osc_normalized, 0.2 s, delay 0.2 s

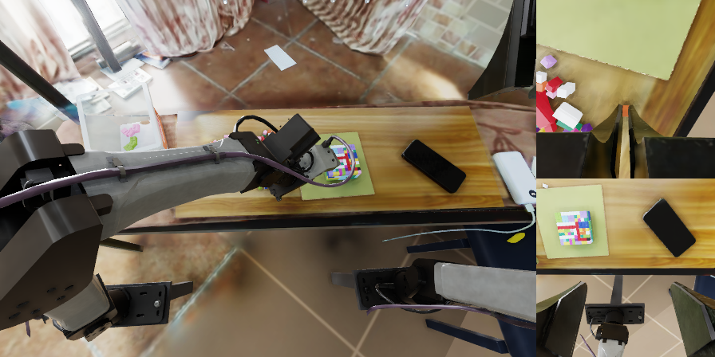R 273 -359 317, 49 -1 -87, -2 -100 0, 87. L 244 -69 19, 14 -47 -87, -95 -30 0, 6. Camera 55 2 557, 37 -4 -93, -6 -100 3

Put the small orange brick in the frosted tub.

[0.000, 0.000, 0.000, 0.000, 0.000, 0.000, -1.00, 0.013, 0.001, 0.231, -0.097, -0.061, 0.017, 1.00]
